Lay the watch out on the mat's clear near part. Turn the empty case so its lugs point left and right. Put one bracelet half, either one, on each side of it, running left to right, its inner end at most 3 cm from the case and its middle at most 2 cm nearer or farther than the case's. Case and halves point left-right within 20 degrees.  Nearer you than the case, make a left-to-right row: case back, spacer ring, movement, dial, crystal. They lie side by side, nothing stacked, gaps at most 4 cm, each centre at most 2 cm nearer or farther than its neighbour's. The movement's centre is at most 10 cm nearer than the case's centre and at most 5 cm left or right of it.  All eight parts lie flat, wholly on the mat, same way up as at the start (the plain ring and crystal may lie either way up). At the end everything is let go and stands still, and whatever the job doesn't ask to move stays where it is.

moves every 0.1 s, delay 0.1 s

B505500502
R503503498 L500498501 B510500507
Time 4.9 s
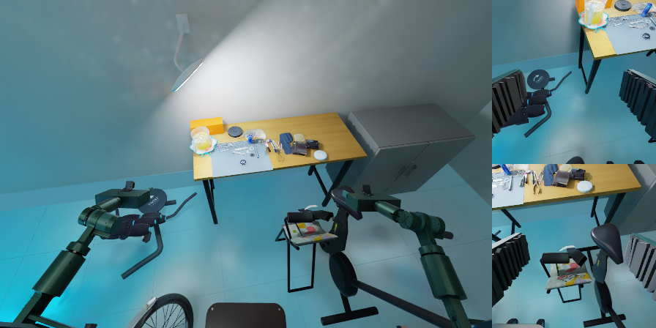C550 R615692376500569573600501499080e618638251 L388689380502567574600501497080e382638253 E500550

R503503498 L500498502 B515500511
R503504499 B518500511
R503503499 B519500513
R502501499 B519500513
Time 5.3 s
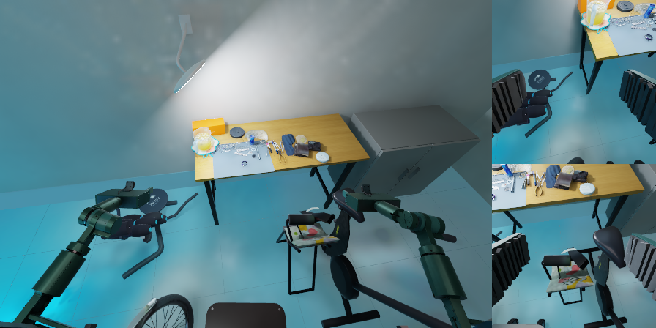C550 R616696374499569573600501500080e619642250 L388693376501567574600501498080e384642250 E500550

R501502499 B519499513
B519499513
B519500514
B519500514
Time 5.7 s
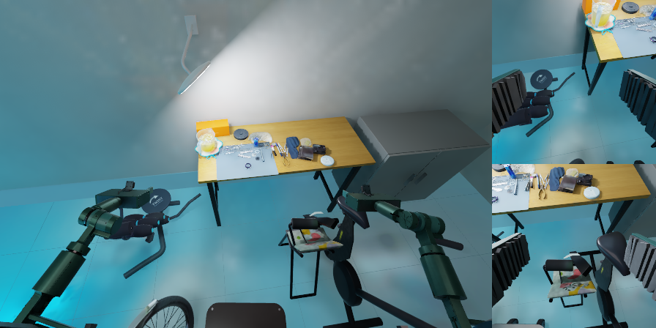C550 R615696373499569573600501500080e619643248 L387694374501567574600501498080e384642248 E500550

B519500514
B519500513
B519500513
B519500513
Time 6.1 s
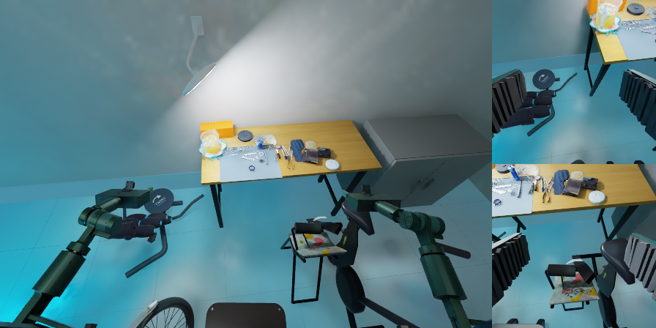C550 R615696373500569572600501500080e618642248 L387693375501567574600501498080e383642249 E500550

B519500513
B519500514
B519500514
B519500514
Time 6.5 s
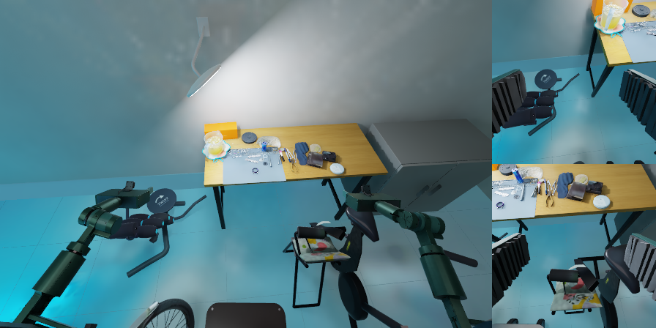C550 R616695372500569572600501499080e619641247 L389692374501567574600501498080e384641247 E500550

B519500513
B519500513
B519500513
B519500514
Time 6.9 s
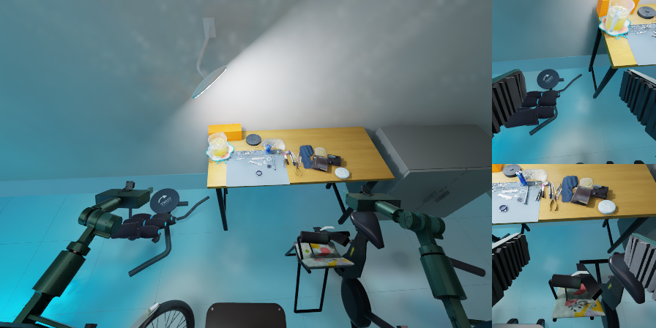C550 R617695371501569572600501498080e618642246 L389693377502567574600501496080e383641251 E500550

B519500514
B519500513
B520500513
B520500513
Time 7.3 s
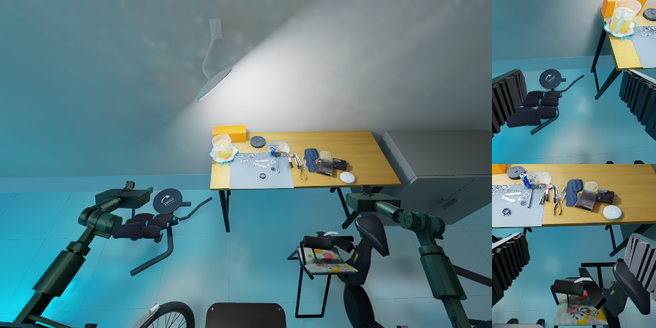C550 R616695371499569572600501500080e620641247 L389692373501567574600501498080e385641246 E500550

B520500514
B519500514
B519500514
B519500513
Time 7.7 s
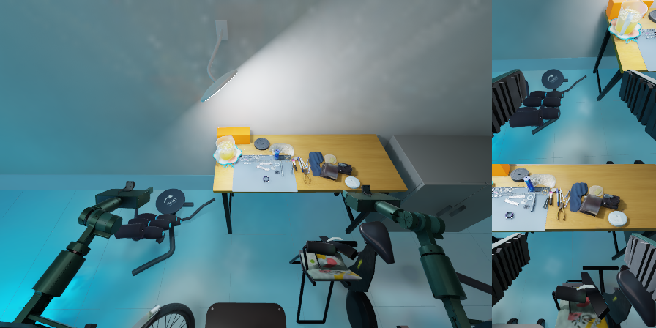C550 R614692378500569572600501500080e617638253 L386689380501567574600501498080e382638253 E500550

B519500513
B519500513
B519500513
B519500514
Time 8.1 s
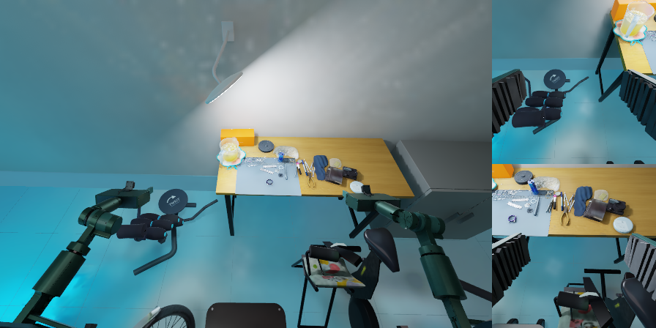C550 R619697372500569572600501499080e621643248 L391694376502567574600501497080e386643249 E500550

B519500514
B519500514
B519500513
B519500513
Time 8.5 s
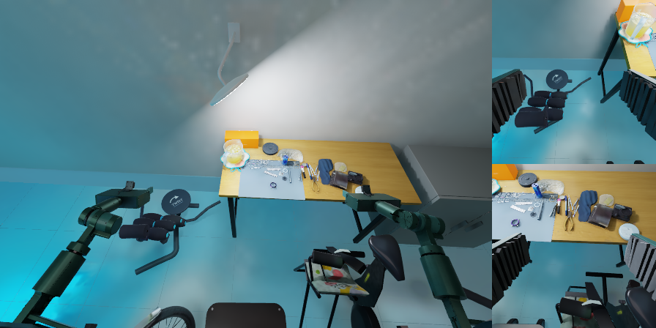C550 R617697375500569572600501500080e620643250 L389694377501567574600501498080e385643250 E500550

B519500513
B519500513
B519500514
B520500514
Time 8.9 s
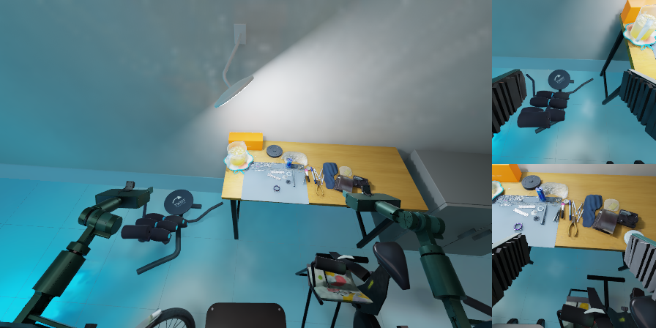C550 R614695375500569572600501499080e617642250 L387693377501567574600501498080e382641251 E500550

B520500514
B520500513
B519500513
B519500513
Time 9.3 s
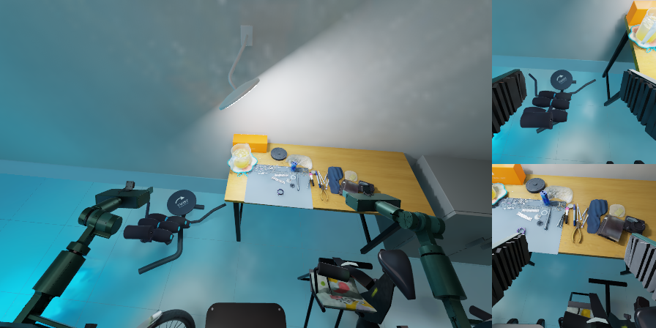C550 R617695374500569572600501499080e620642250 L390693377501567574600501498080e385641250 E500550

B519500513
B519500514
B519500513
B519500514
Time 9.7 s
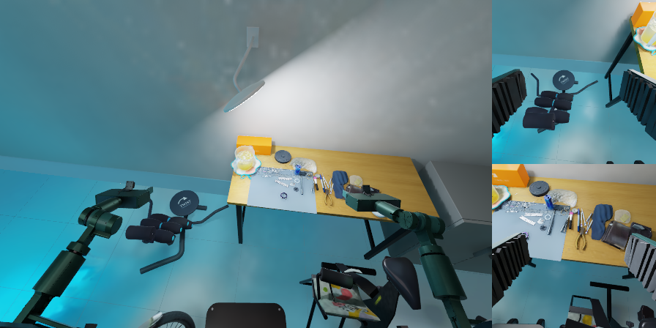C550 R615696374500569572600501499080e618642249 L388693377501567574600501498080e383642250 E500550

B519500514
B519500514
B519500514
B519500513
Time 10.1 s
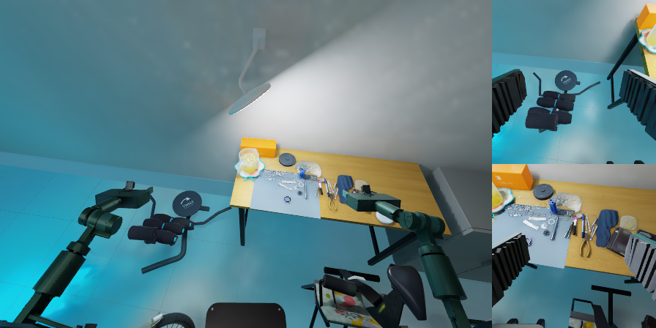C551 R615696372501569572600501498080e616642247 L387693377502567574600501496080e381642251 E500550

B519500513
B519500513
B520500513
B520500514
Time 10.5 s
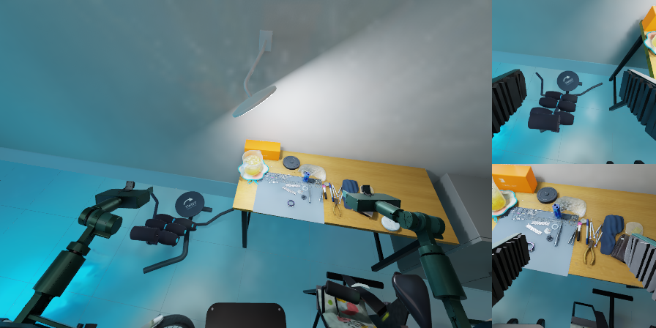C550 R617695373500569572600501499080e620641249 L390692376501567574600501498080e385641250 E500550

B520500514
B519500514
B519500513
B519500513
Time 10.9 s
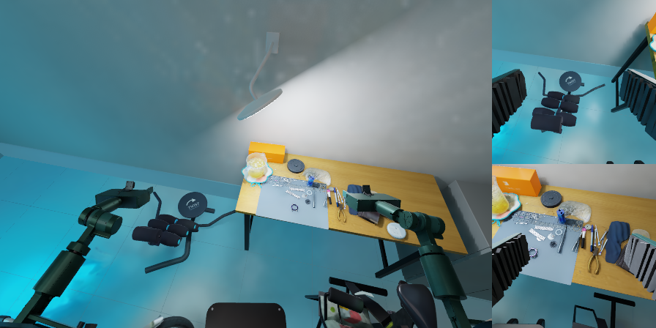C550 R610696373500569572600501499080e613643248 L382694377502567574600501497080e377642250 E500550

B519500513
B519500513
B519500514
B519500514
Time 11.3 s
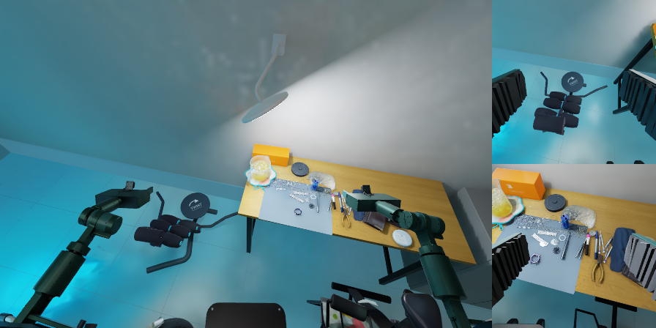C550 R620695374500569572600501499080e622641250 L392692377501567574600501498080e387641251 E500550

B519500513
B519499513
B519499513
B519499513
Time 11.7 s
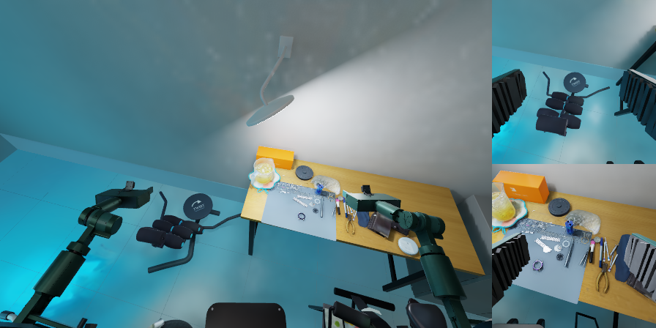C550 R613695375499569572600501500080e618641250 L386692375501567574600501499080e382641249 E500550

B520500514
B520500514
B520500514
B519500513
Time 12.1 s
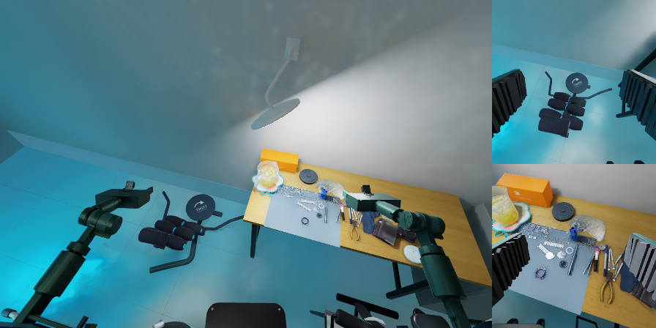C551 R617697368500569572600501500080e620644243 L389695370501567574600501498080e385643244 E500550

B519500513
B519500513
B519500513
B519500514
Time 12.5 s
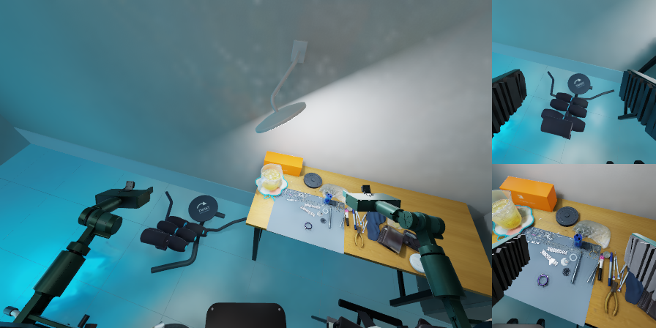C550 R620694372500569572600501499080e623641247 L393692376502567574600501497080e387640249 E500550

B519499514
B519499514
B519499514
B519500513
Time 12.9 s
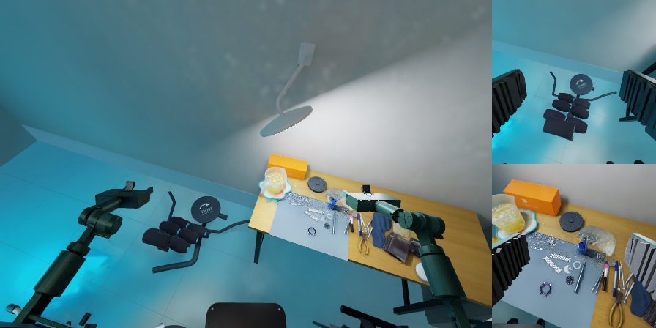C550 R614699372500569572600501499080e617645247 L387696375501567574600501498080e382645249 E500550

B519500513
B519500513
B520500513
B520500514
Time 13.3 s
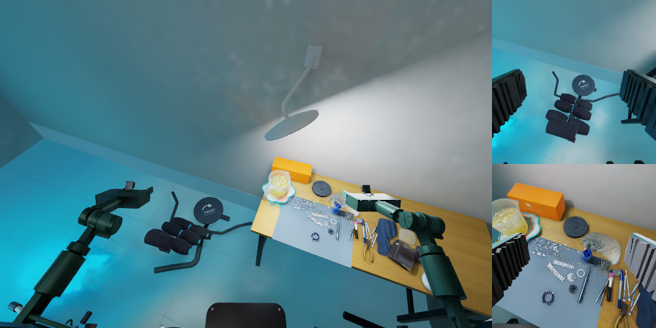C550 R616696374500569572600501500080e619643249 L388694376501567574600501498080e384642249 E500550

B520500514
B519499514
B519499513
B514499509
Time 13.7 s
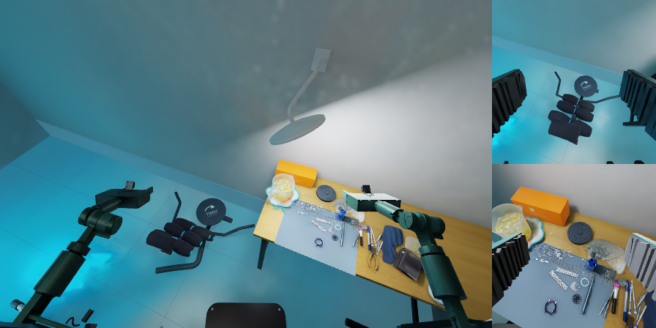C550 R618695373500569572600501499080e621641248 L391692376501567574600501498080e386641249 E500550

B509500506
hold
hold
hold
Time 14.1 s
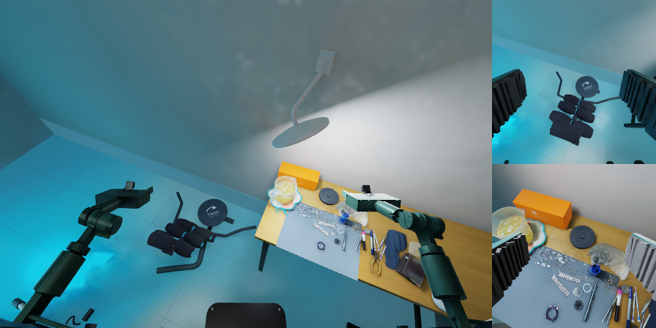C550 R615698374500569572600501499080e618645249 L387695377501567574600501498080e383644250 E500550

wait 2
R499506502496500500500
R497511504493500500500
R496511506492500500500
R496512506492500500500
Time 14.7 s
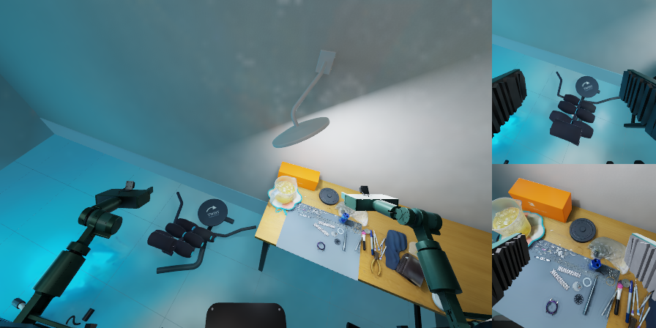C550 R614702374500574567600501499080e617645253 L387695377501567574600501498080e383644250 E500550

R496510505494500500500
R496510505494500500500
R496512504492500500500
R496512505492500500500
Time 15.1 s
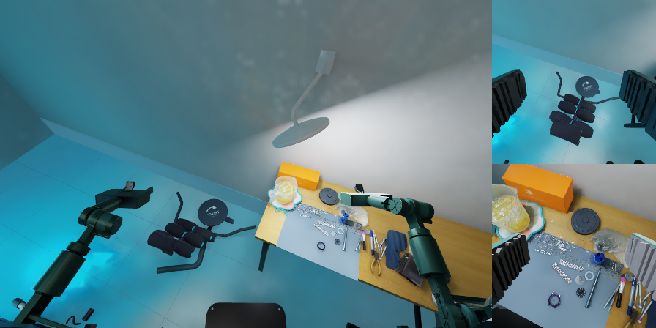C550 R612707375500581559600501499080e614644261 L387695377501567574600501498080e383644250 E500550

R496512506492500500500
R497509505494500500500
R496509505494500500500
R496512504492500500500
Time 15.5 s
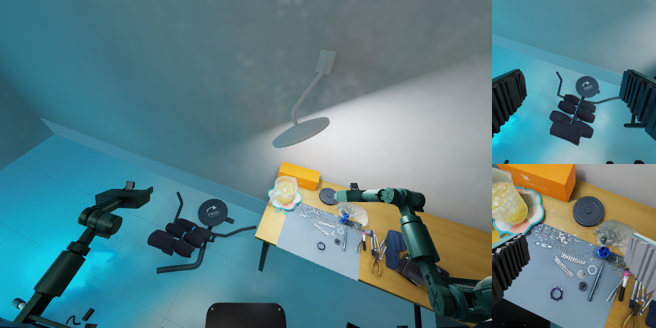C550 R611712377500587550600501499080e612642270 L387695377501567574600501498080e383644250 E500550

R496512505492500500500
R496511506492500500500
R496509505494500501500
R496509505494500500500
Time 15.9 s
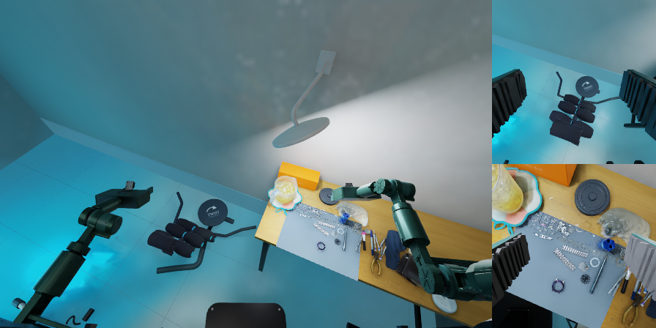C550 R609717379500592539600501499080e610639280 L387695377501567574600501498080e383644250 E500550

R496511505492500500500
R496511506492500500500
R496511506493500500500
R497509505494500500500
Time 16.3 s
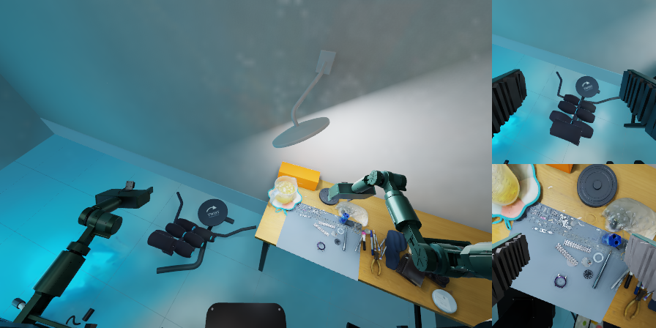C550 R607723380499596526600501498080e609633293 L387695377501567574600501498080e383644250 E500550

R497508506494500500500
R496510506493500500500
R495511506492500500500
R499510508493500500500
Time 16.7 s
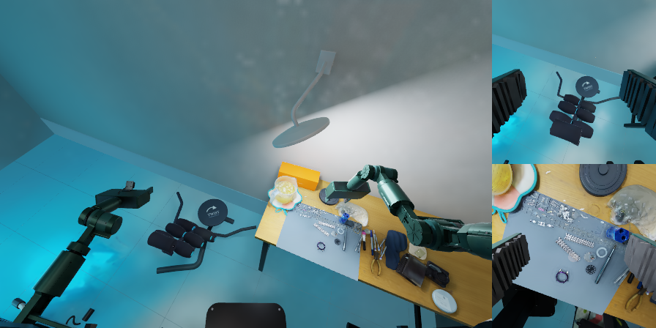C550 R606728381500599517600501498080e607626304 L387696377501567574600501498080e383644250 E500550

R498504507496500500500
R495499507497500500500
R496507503497500500500e496500515
R498508501496500500500e497503514
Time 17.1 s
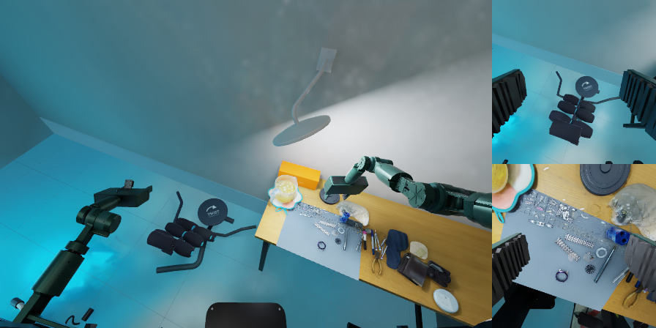C550 R608727382501599511600500498080e609611316 L390693375502567574600500498080e384645249 E500550

R497507504495500501500
R497508504497500501500 L500496499
R498508503496500500500 L500495499
R498508504495500500500 L500494499
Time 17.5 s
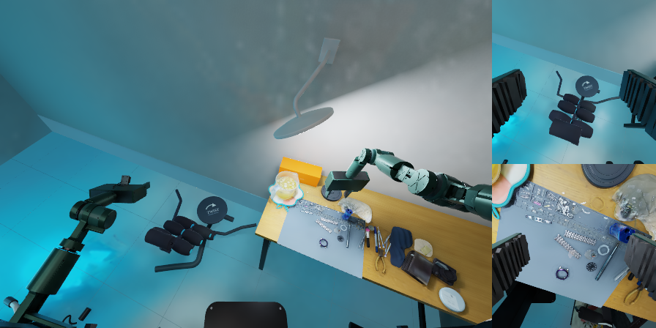C550 R609720387500600504600500499080e610605326 L391684379501567574600500499080e385644253 E500550

R497508503497500500500 L500493499
R498506503496500500500 L500492499
R499506503495500500500 L501491499
R498506503496500500500 L501491499
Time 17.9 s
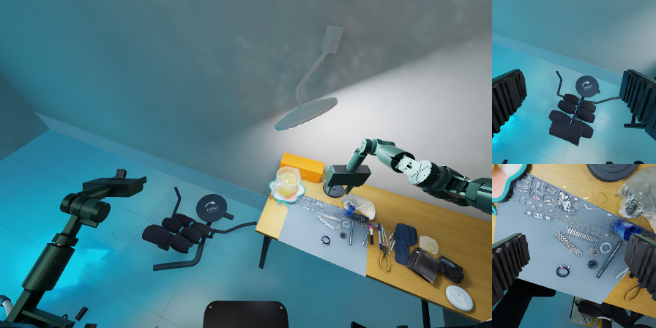C550 R607711382500600499600500499080e607600323 L389675375501567574600500498080e382642252 E500550

R498507503496500500500 L500492499
R498507503496500500500 L500492499
R498507502496500500500 L500491499
R498507503496500500500 L500491499
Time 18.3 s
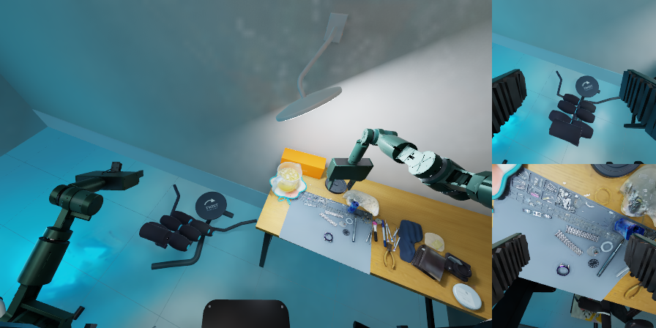C550 R604703384500600494600500499080e604595327 L387664376501567574600500498080e379643257 E500550

R498506503496500500500 L500491499
R498506503496500500500 L501491498
R498506503496500500500 L500491498
R499506503496500500500 L500491499
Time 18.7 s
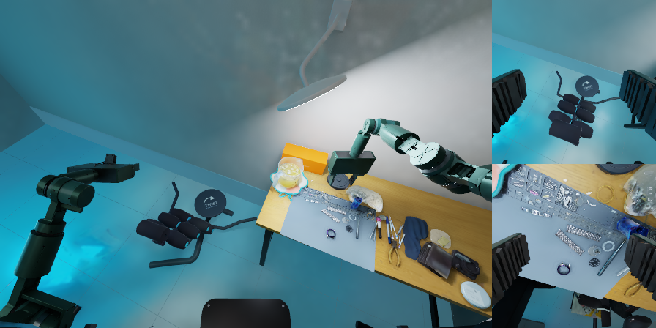C550 R606699382500600491600500499080e605594326 L389659373501567574600500498080e381645259 E500550

R499506503496500500500 L500491499
R498506503496500500500 L500491499
R498506503496501500500 L500491499
R498506503496501500500 L500491499
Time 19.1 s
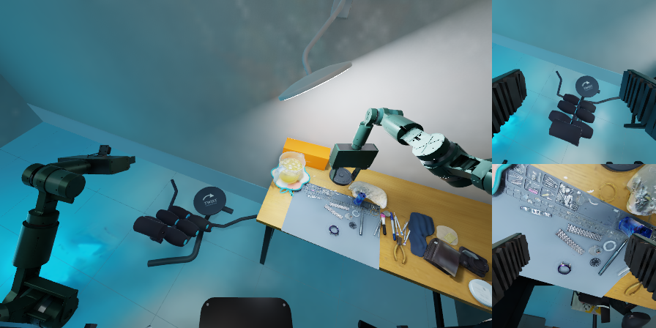C551 R604688382500599487600500498080e603586327 L388645375502567574600500497080e378640267 E500550

R499505502498500500500 L500491498
R499504502496500500500 L499491498
R499503502497500500500 L499491499
R499503502 L500491499
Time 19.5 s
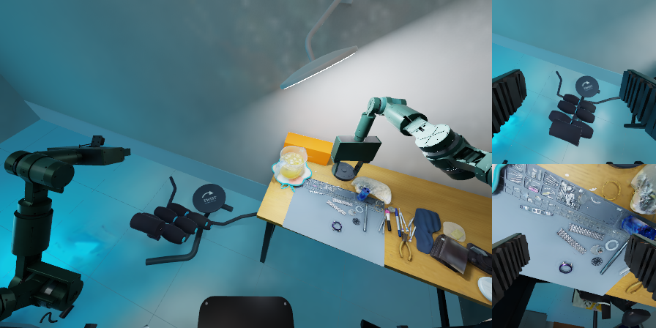C550 R599678390500599484600500499080e599580337 L384634379501567574600500499080e375636279 E500550

R500502502 L500491499
L499491499e500494504
L499490498e499491500
R499502499e505491499 L500491499e500490496
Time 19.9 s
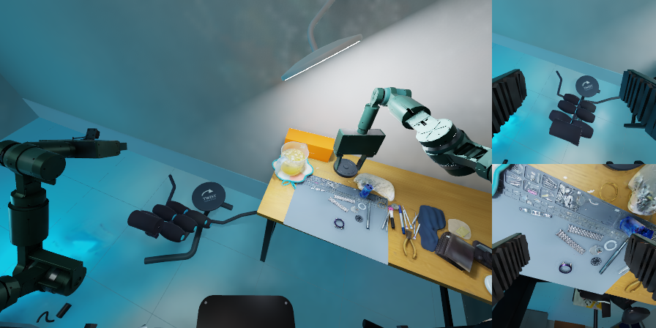C550 R605673388500599483600500498080e605578334 L391628378502567574600500498080e381635285 E500550

Re499496497 L500494499e501489492
L499494499e501490492
R498499499 L500496500e501491492
Re505491499 Le501492490
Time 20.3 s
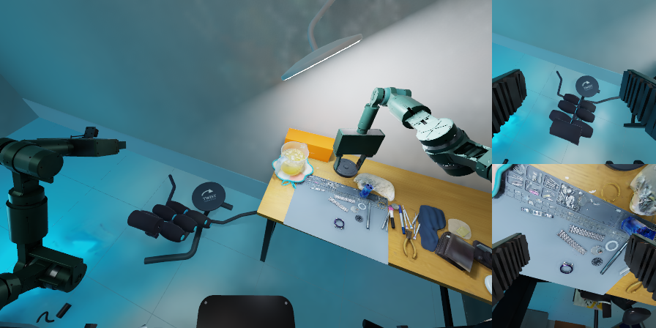C550 R606673388500599483600500498080e605578335 L391627378502567574600500498080e381634286 E500550

R502498502e499497497 Le500493489
Le501493490
R498502499 Le502494488
R500502499e505492499 Le501493486
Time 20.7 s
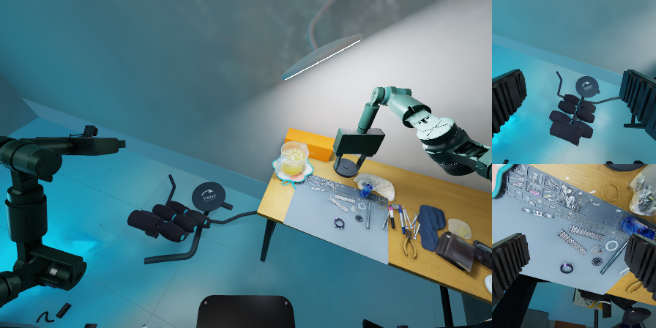C550 R605673387499598482600500498080e605577335 L391626378502567574600500498080e381634287 E500550

R503498501e499497497 Le500492488
Le502493488
R498500500 Le502493487
Re505492499 Le500493487
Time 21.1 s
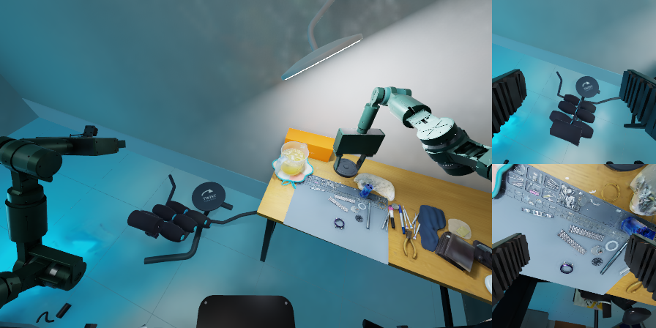C550 R605672388500599483600500498080e605577335 L391626378502567574600500498080e381634287 E500550

R502499501e498498497 Le501493487
Le502493487
Le502493488
Re505492499 Le501493488
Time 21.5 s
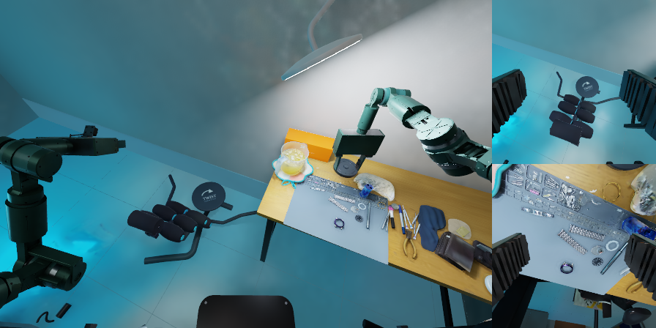C550 R605673387500598483600500498080e605578335 L391626378502567574600500498080e381634287 E500550

R503498502e499498497 Le500493487
Le501493488
R498501499 Le502493488
Re504492499 Le501493487
